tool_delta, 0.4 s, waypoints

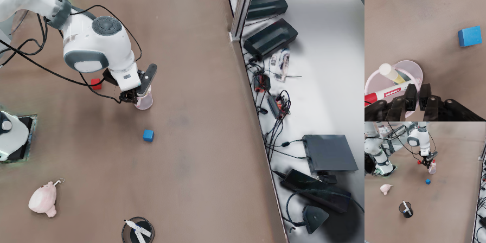R -183 771 493, 2 100 5, -35 5 -94, 3. Camera 863, 0 89 45, 100 0 0

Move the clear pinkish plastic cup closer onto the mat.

R497501473500502500520
